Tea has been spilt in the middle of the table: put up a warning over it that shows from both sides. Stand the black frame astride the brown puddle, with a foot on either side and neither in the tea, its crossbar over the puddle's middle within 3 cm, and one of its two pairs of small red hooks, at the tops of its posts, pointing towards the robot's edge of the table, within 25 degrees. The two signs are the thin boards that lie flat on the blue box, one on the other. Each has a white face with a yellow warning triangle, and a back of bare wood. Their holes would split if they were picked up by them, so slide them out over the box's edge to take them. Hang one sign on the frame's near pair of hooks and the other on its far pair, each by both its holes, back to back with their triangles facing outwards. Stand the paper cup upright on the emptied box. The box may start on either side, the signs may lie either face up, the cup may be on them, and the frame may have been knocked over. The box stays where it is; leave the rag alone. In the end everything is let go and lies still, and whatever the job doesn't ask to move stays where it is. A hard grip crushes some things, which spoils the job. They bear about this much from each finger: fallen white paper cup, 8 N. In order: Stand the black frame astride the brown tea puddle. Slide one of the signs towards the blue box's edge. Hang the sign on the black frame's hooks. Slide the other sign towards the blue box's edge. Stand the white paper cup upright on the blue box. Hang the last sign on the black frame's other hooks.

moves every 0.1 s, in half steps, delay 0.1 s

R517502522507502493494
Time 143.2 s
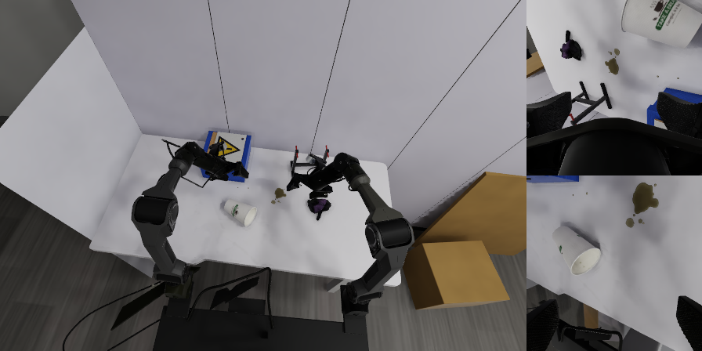C558 R536727369448586501586552497099 L478725385564577507424561524100

R533506543517504486494
R562506581530508473482
R584504615542510465485
R599500634549512458480
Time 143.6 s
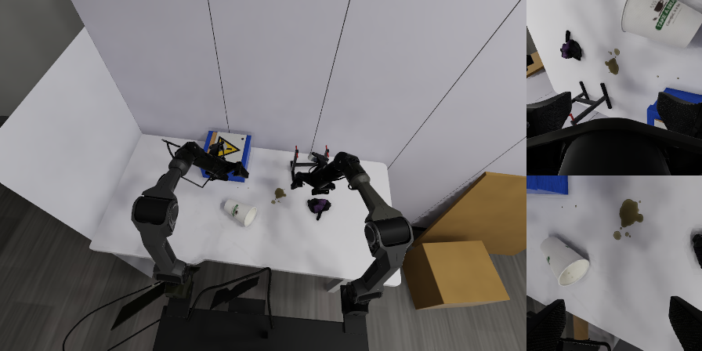C558 R545729380461591514592539501078 L478725385564577507424561524100

R604500637550514456486
R606496636553514456482
R607494638554512458487
R596490629551508464486
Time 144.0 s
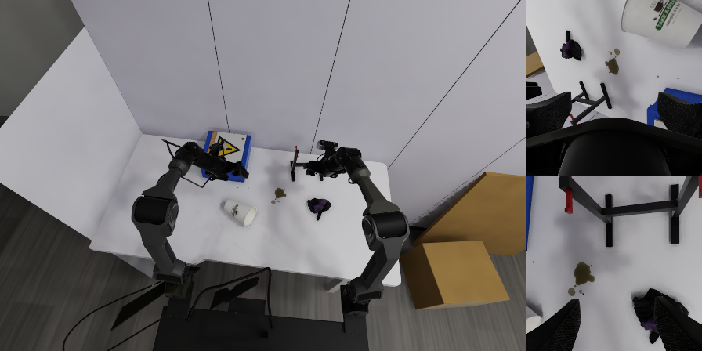C558 R561731401484591539599516503055 L478725385564577507424561524100

R585486616549506468491
R565482592540502477492
R549478571533500481500
R530478545521500489500
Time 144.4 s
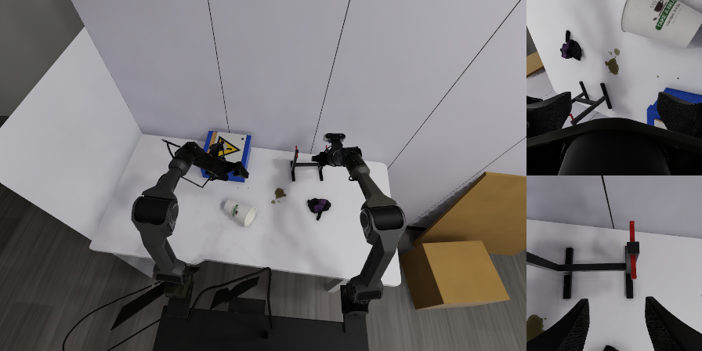C558 R570732412495584554600503503045 L478725385564577507424561524100

R517478530514500493500
R510478520511500498500
R507480514509502499500
R507480514507502500500
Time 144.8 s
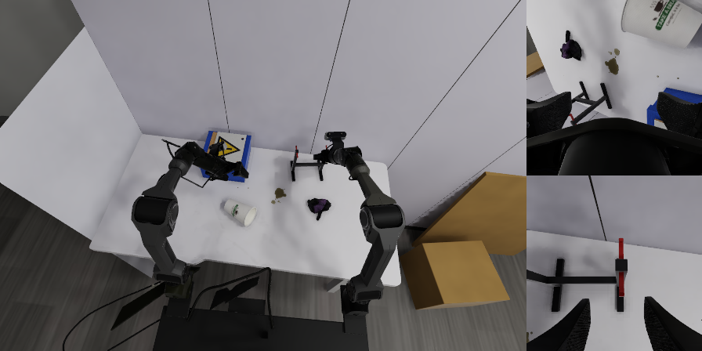C558 R572732414497582557600501504045 L478725385564577507424561524100

R506482513507502500500
R505484511506500498500
R504490507
R502494503
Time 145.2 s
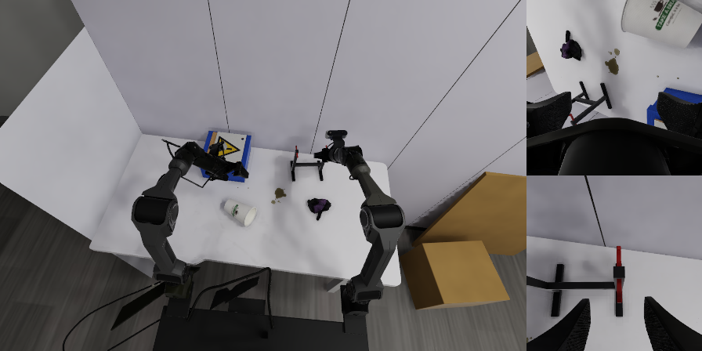C558 R572730416498581559600500503045 L478725385564577507424561524100

R501496502
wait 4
R499520510 L490508521503502512495
R499542520 L478516543506502524495
R500562533499500498495 L461522583512500537495
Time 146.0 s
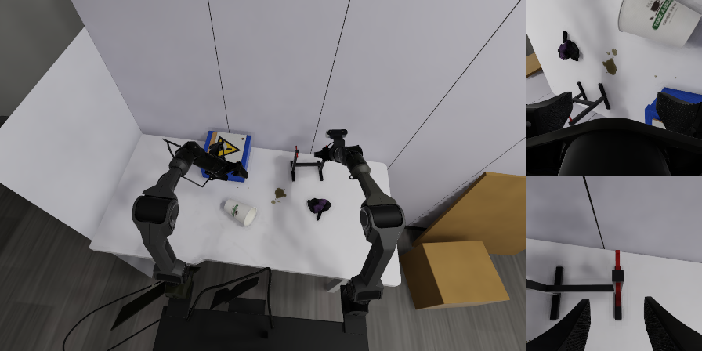C558 R572733418498580559600500504044 L476728389557582507420554526095

R501572542497502499495 L448522610520498545495
R501564542497502499495 L437524630524490544495
R501554538500502500495 L430526641528482539495
R501532523500500500495 L428524650532476531495
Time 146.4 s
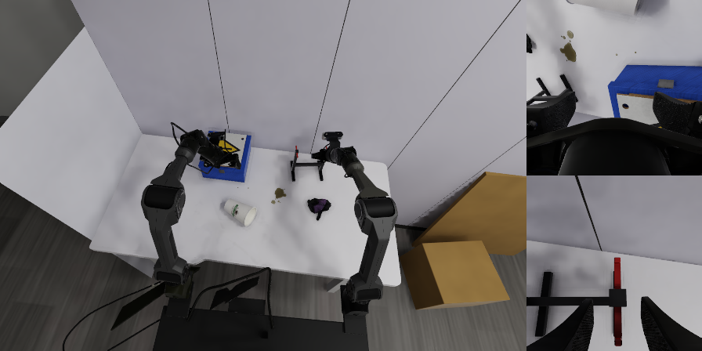C558 R572744424499581558600499503037 L466734409536591519409530527087

R500514512 L428522652535474528495
R501504504 L431516643535474520495
L433510632534476516495
L448502603530480509495
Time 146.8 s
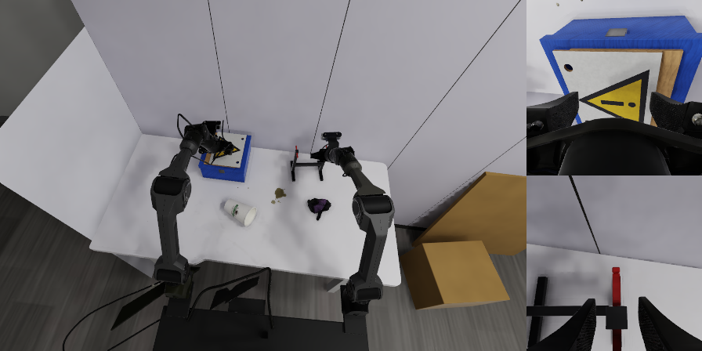C558 R572744425499581559600499503036 L455740431521591537403515518080

L459496579526484507495
R500504500500500500495 L477488549517490503495
R500502500500500500495 L488484529511494502495
R500502500500500500495 L497482517507498500495
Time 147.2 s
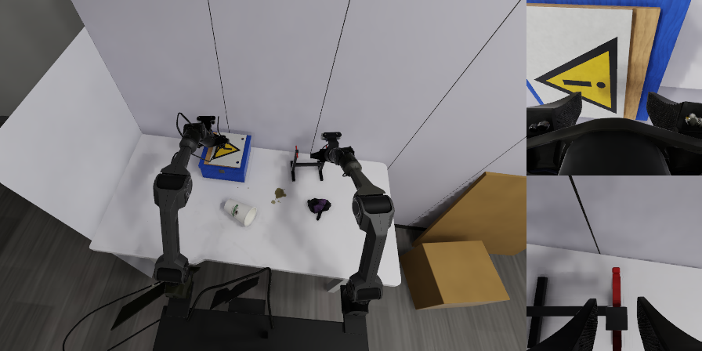C558 R572745425499581559600499503031 L451741437517589543402512514074

R499502498500500500495 L499482513507498500495
R499502498500500500495 L500484512506500498495
R499500498500500500495 L499484510506500498495
R499502498498500501495 L499486510506500498495
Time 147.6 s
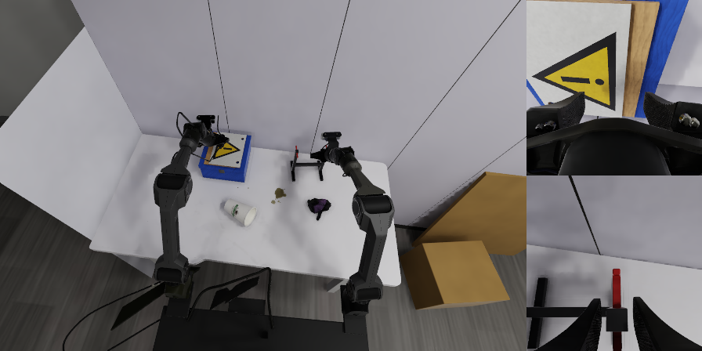C558 R572745426499581559600499503025 L451740438516588544402511514066

R501502497498500501495 L502490506504500499495
R501502497498500501495 L502492503502500499495
R501502497500500500495 L501494502502500499495
R499502498500500500495 L500496500500500500495
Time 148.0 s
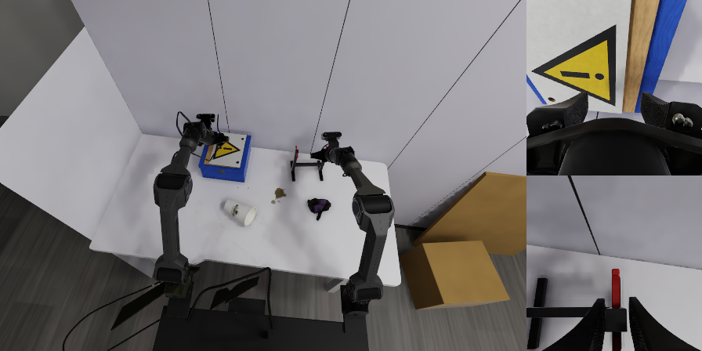C558 R572745426499581559600499503018 L451739439517587546402511514059

R499502498500500500495 L502500499500500500495
R499502498500500500495 L501498497500500500495
R499500498500500500495 L499500498500500500495
R499500498500500500495 L499500498500500500495
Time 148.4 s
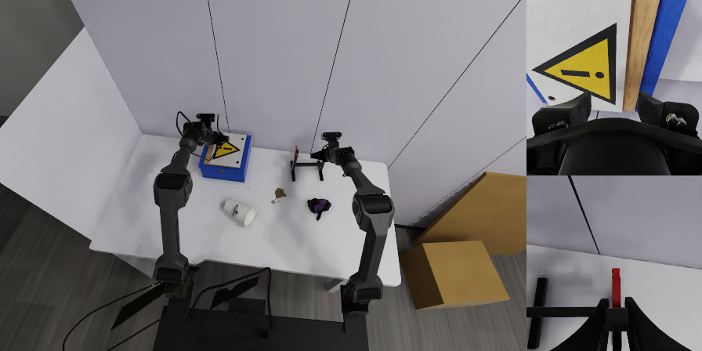C558 R572745426499581559600499503012 L451739439517587546402511514052

R499500498500500500495 L501500497500500500495
R499500498500500500495 L502500499500500500495
R499500498500500500509 L499500498500500500495
L499498498500500500495
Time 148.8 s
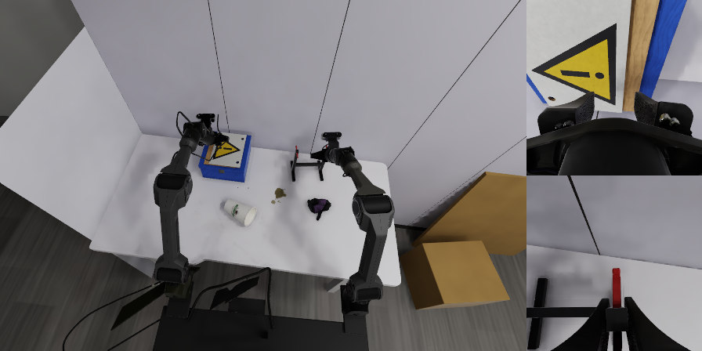C558 R572745426499581559600500503012 L451739439517587546402511514044

hold
hold
hold
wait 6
R502500499498500501490 L501522502
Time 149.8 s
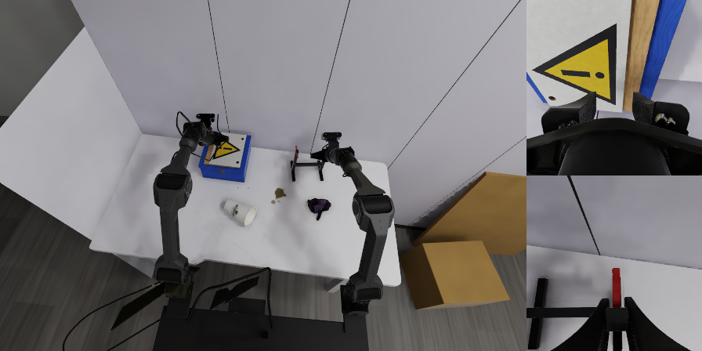C558 R572745426499581559600500503012 L451739439517587546402511514041

R500500500 L502544503
R495480496 L502550503
R490458492 L499552503
R473446473498506501490 L518540498497496499500
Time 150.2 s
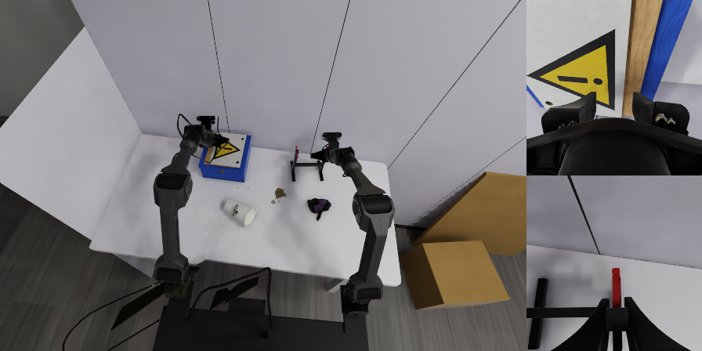C558 R572744424499582557600499502012 L451744439517587547402511514041

R457436459503514501490 L534528494497492499500
R435442444507522503490 L549518487497490499500
R425448439512526504490 L552516481497488499500
R420454435513530506490 L550512477497486499500
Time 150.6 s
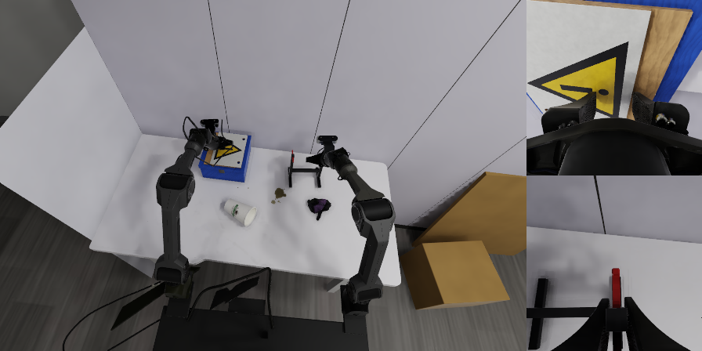C558 R564742413506585553600497494012 L456746437515587547401512509041

R417458432513532506490 L548508476499486498500
R414460427513534506490 L550508474497486499500
R411460419514536507490 L550508474498486501500
R411462419514536507490 L548508476498488501500
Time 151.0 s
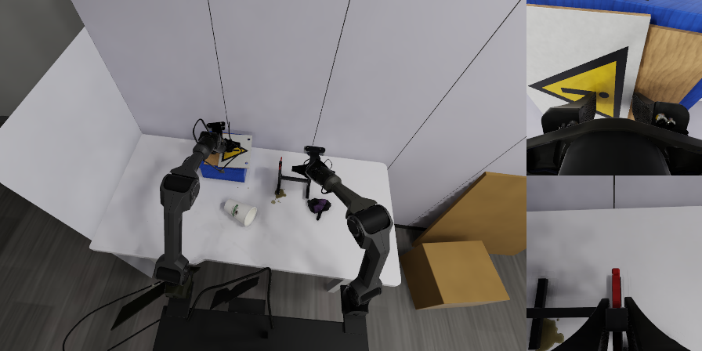C558 R549740396517584552597495475012 L464746433511587548401512499041

R415466422513536508490 L545508478498488501500
R433480441512530507490 L526486485498492501500
R451492458510522505490 L508464490
R473506484510514505490 L485440491
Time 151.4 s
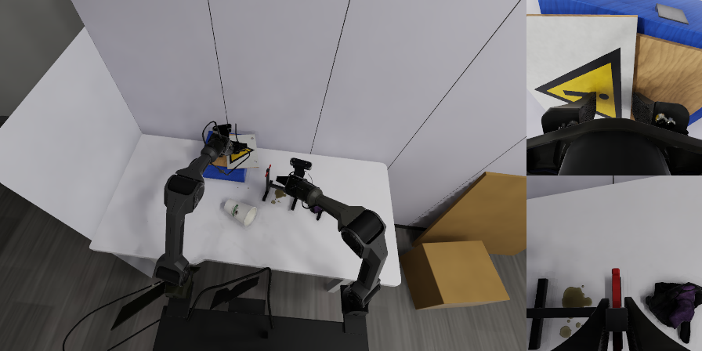C558 R538740384523583551593497462012 L468744431509587548401513495041

R489520502509508503490 L471422495
R496512512508504502490 L463424495
R495498515509502503490 L461438495
R493492514507500503490 L472464494
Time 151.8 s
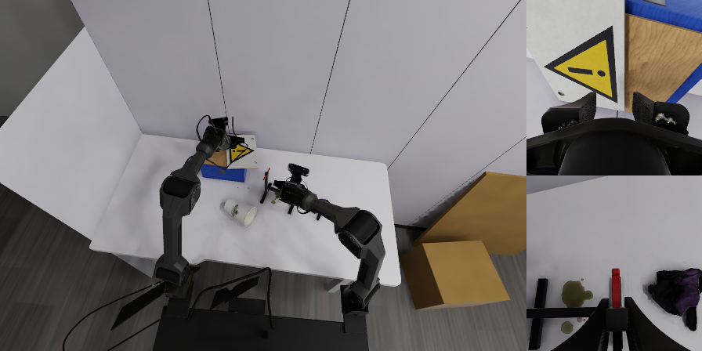C558 R538743383526582552591497459012 L463732431508587549401512495041

R493492514507500503490 L488484496
R494490513507500503490 L496496498
R494490513
R493490512
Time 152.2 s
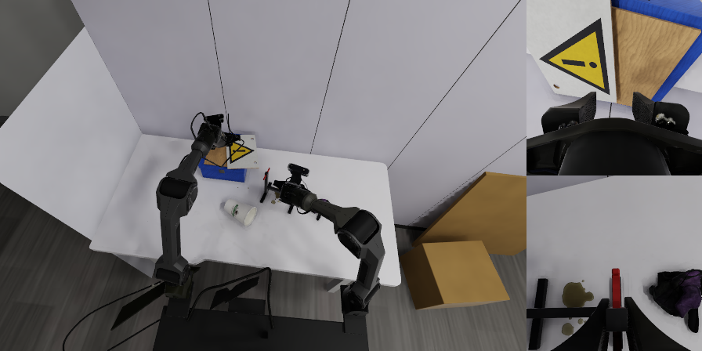C558 R538744384526581552591497459012 L461731431508587549401512495041

R494490509
R495490508
R495492508
R496492505
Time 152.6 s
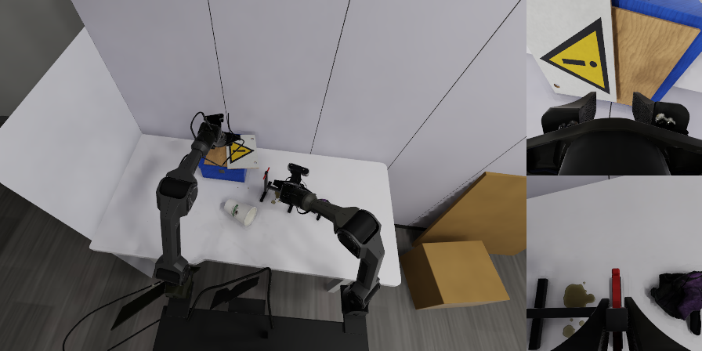C558 R538743384525581553591498459012 L461731431508587548401512495041

R498494504
R498496501
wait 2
R499500503
R499502506
R499504506
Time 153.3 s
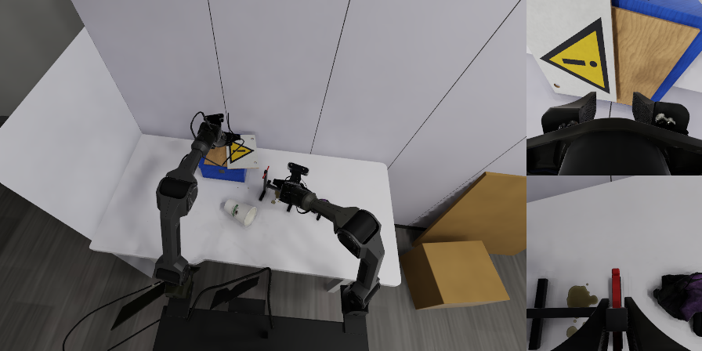C558 R537743385524581554591500459012 L461731430508587548401512495041

R496508505498500501490
R498508504498500501538
R498506501498500501538
R503508498497500499528
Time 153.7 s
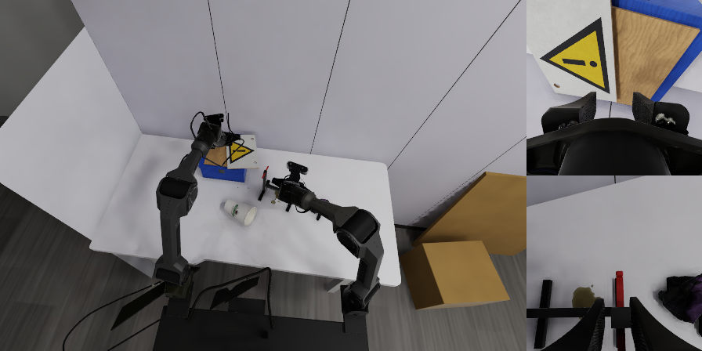C558 R535742387522580555591502460040 L461731430508587548401512495041

R509514492495500496509
R509516492495500496500
R511516491495502496500
R509514492495500496500
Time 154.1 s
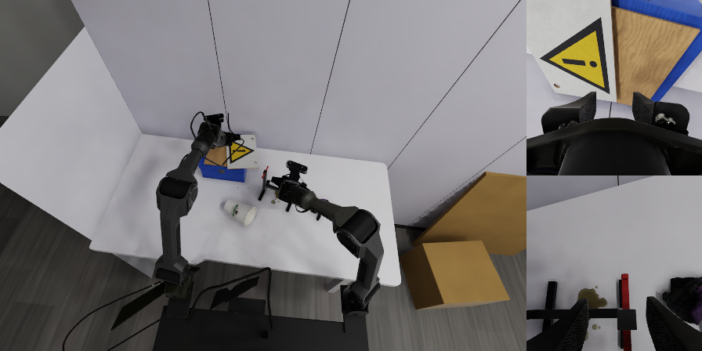C558 R536742387522580555591502459049 L461731430508587548401512495041

R509514492495500496500
R507512493
R504510495
R494488480
R484466465
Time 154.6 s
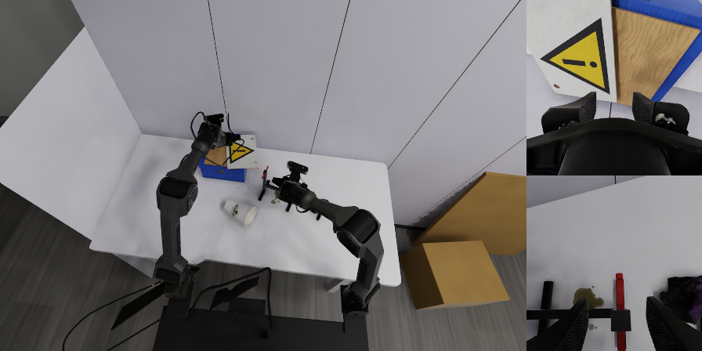C558 R536742386523581554591501459049 L461731430508587548401512495041

R479438449497500502500
R474416438
R484418460488496525500
R495428484477492546500
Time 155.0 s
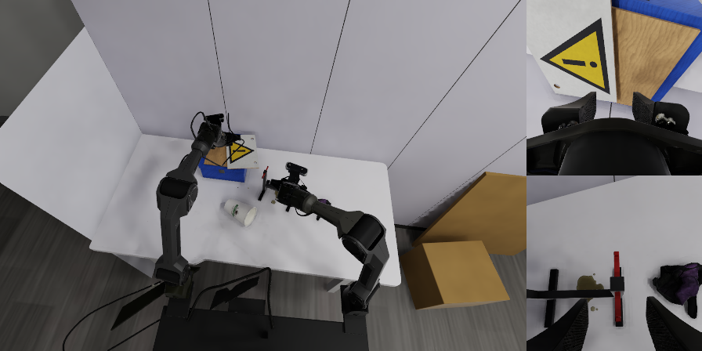C558 R533733378520583552591503460049 L461731430508587548401512495041

R506436513481486563500
R507436533489482571500
R492442553500480569500
R479450566507478565500
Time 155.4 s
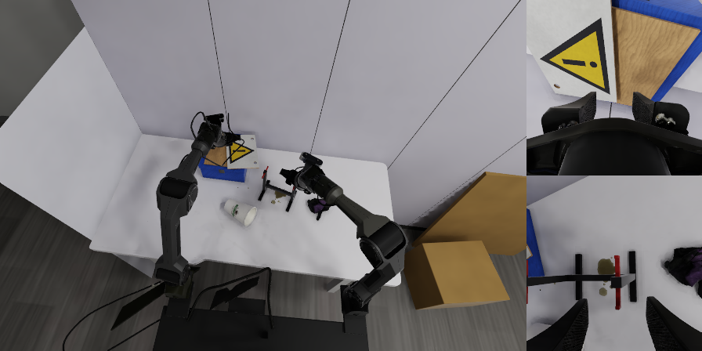C558 R536725381487590542587530462049 L461731430508587548401512495041

R459464587509478561500
R444476604509478558500
R426502617508476557500
R415518622508474557500
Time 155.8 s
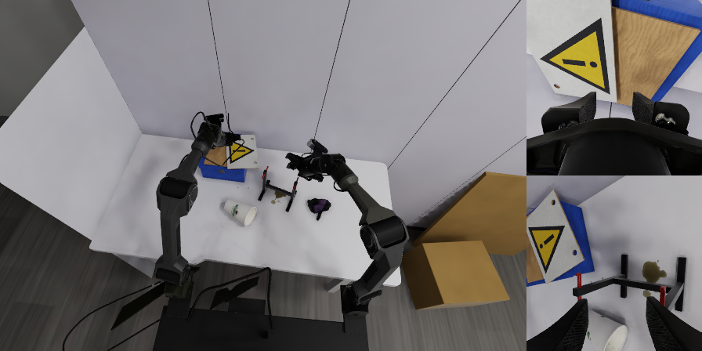C558 R530723396454579540576558472049 L461731430508587548401512495041

R410534621510472556500
R407540618513472556500
R406552604514472558500
R406560595518472560500
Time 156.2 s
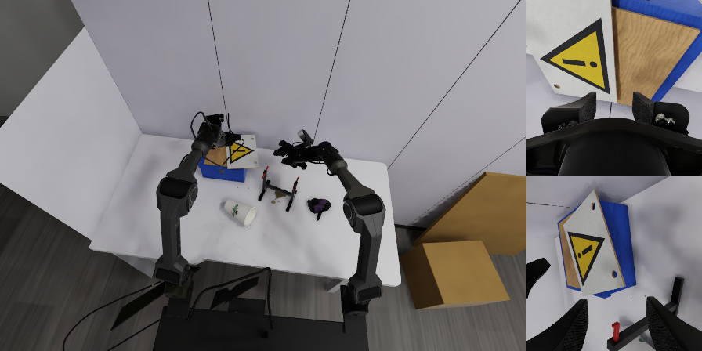C558 R516734417428559535558580484049 L461731430508587548401512495041

R419562577522478560500
R431560562524482556500
R453542545523488547500
R468524531521492539500
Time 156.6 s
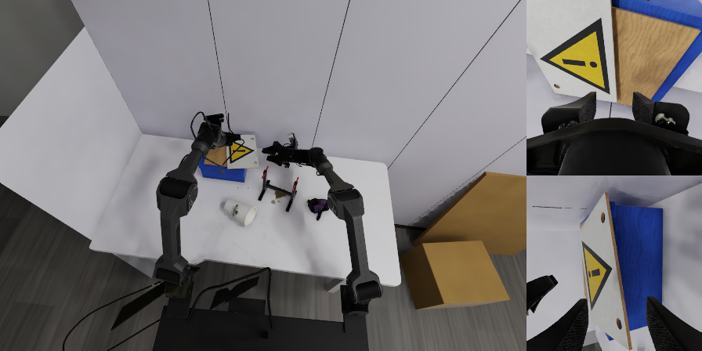C558 R504749429411533532533594496049 L461731430508587548401512495041

R482498516515496523500
R491482508512496514500
R495474503508498509500
R496474501507498507500
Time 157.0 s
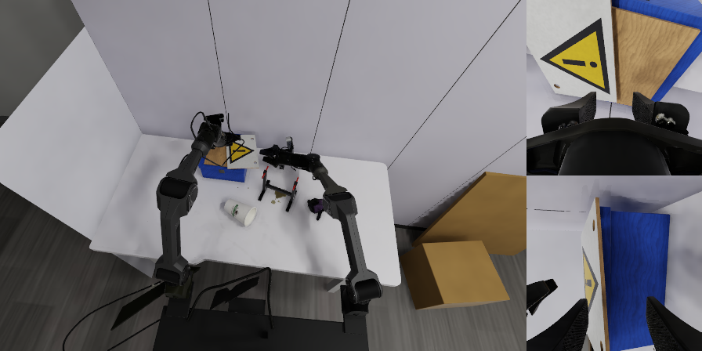C558 R502752431408523533525597500049 L461731430508587548401512495041

R494480499506498506500
R494482499503496505500
R496484498
R497488499
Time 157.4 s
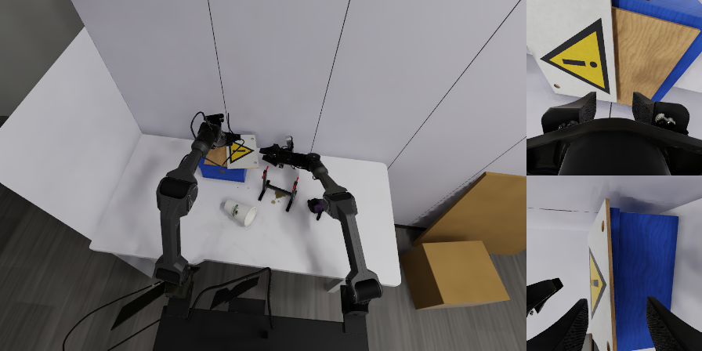C558 R502750431408521532523597503049 L461731430508587548401512495041

hold
hold
hold
hold
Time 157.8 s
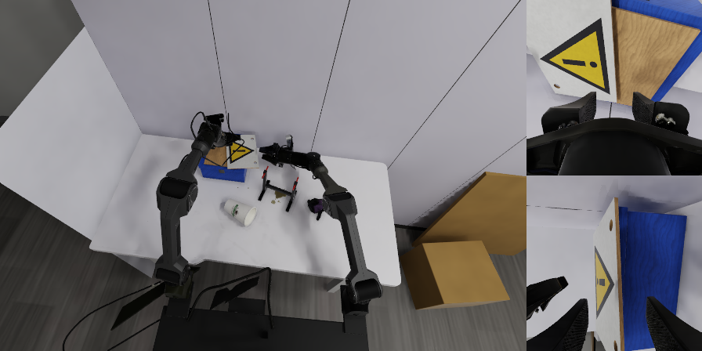C558 R502749431407520532522597503049 L461731430508587548401512495041

hold
hold
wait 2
R483504499
R465506501503500498500
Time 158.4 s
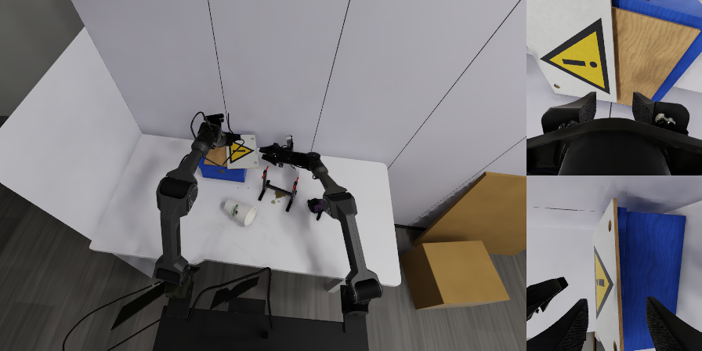C558 R502749431407520532522598502049 L461731430508587548401512495041

R454506503
R447508503
R449506502
R455508501
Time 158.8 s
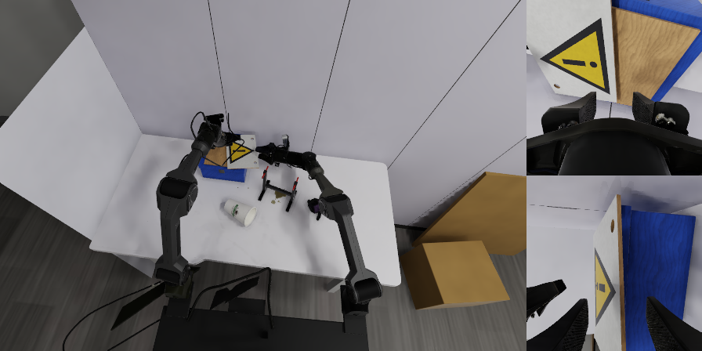C558 R495750432407520532522597504049 L461731430508587548401512495041

R471506502
R485506503
R492490503
R494476502
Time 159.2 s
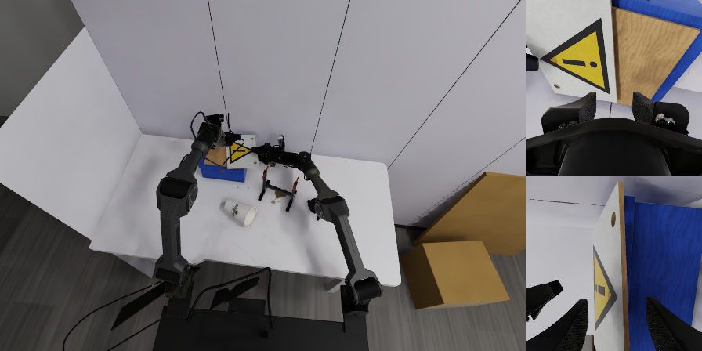C558 R493750432407520531522597503049 L461731430508587548401512495041

R494466502
R493454500
R493452500
R492456498
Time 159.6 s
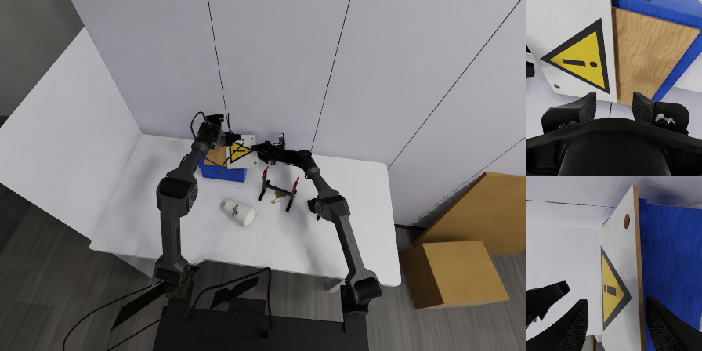C558 R493744432407520532522597504049 L461731430508587548401512495041

R492472498
R492484498
R492490498501502497460
R492490498502502499460
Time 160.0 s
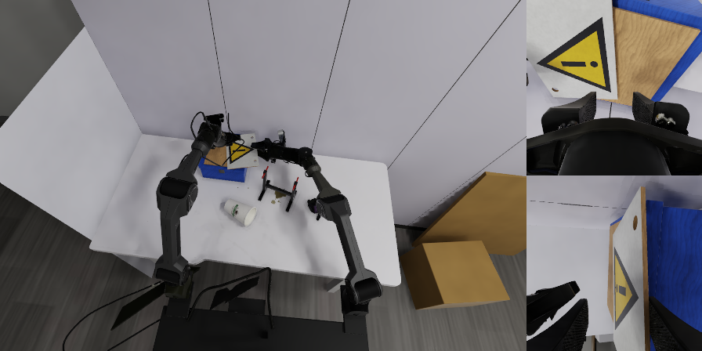C558 R493743432407520532523597503035 L461731430508587548401512495041

R492488498502502499465
R490488499502500499484
R493488500503500501495
R496500501
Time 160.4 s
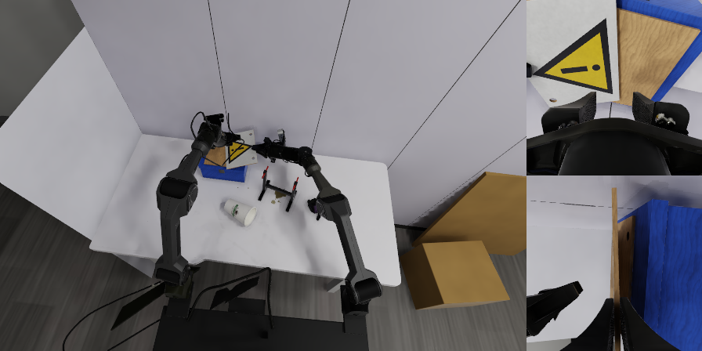C558 R492741432408521532523597503005 L461731430508587548401512495041

hold
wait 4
R512478497501500497496
R524456494
R544438457497488481496
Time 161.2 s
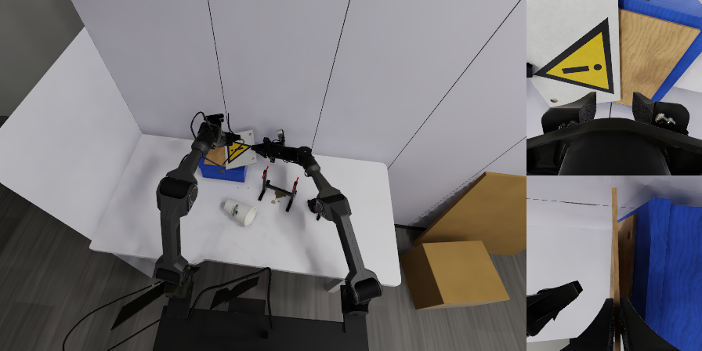C558 R492741431408522532524597503005 L461731430508587548401512495041

R559422426494478468496
R557420382499466455496
R545428353506460446496
R532450341518456440496
